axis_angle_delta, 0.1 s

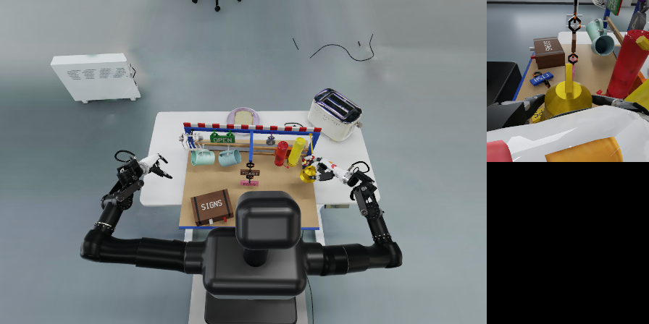R 413 -252 240, -2 94 -35, 100 3 1, 52, tips -45 109 189, -51 186 198, -51 123 149, -71 125 142, -93 128 136. L 382 373 270, 4 -73 -68, 85 38 -37, 91, tips -1 110 174, -4 222 177, 17 140 131, 32 150 122, 53 158 115. Camera -172 33 1299, 51 1 -86, 3 -100 0

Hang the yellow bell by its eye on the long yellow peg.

right position: 2.4 0.0 3.0; rotation: 0.03 -0.77 -0.64 0.8; gripper: 0.3; thumb: 0.0 -0.1 0.0; index: 0.0 0.0 0.0
left position: 0.0 0.0 0.0; rotation: 0.84 -0.39 -0.39 0.1; gripper: 9.3; index: 0.0 -0.1 0.0; little: 0.0 0.0 0.0
